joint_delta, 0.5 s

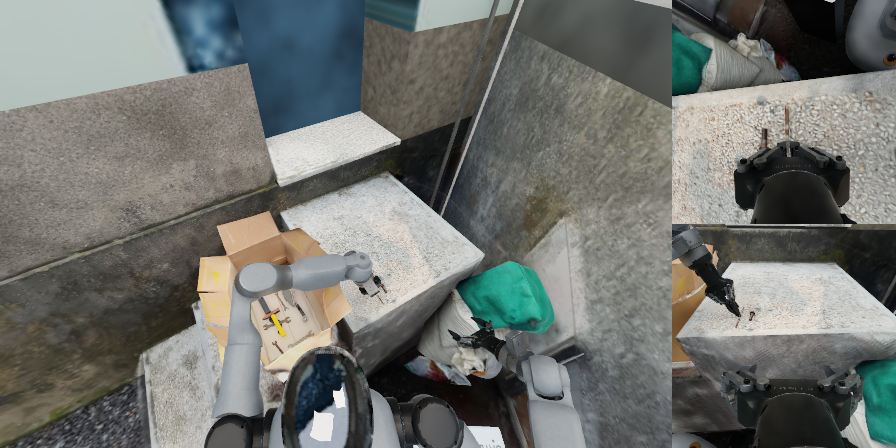R joints -144 49 111 122 54 -31 -48, 296 -464 345, 75 29 -59, 37 -93 1, 102. L joints 142 89 -95 -78 -23 5 50, 491 -203 249, 15 -33 -93, -36 86 -36, 6. Camera -75 -17 1319, 67 -3 -74, -7 -100 -2

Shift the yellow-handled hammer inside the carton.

L514489477497519504508509
